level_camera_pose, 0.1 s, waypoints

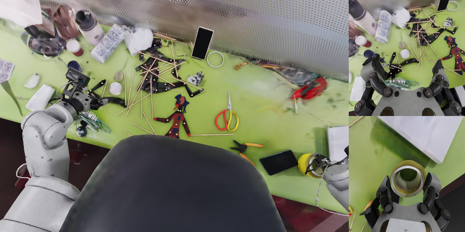R 624 888 -35, 36 91 22, 51 0 -86, 92. L -291 750 251, 37 61 70, 88 2 -48, 121. Camera 960, 0 98 19, 100 0 0
R656722241536591522551500414092 L427688313537561570588502452121

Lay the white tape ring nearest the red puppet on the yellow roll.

R657723241536591522551500414071
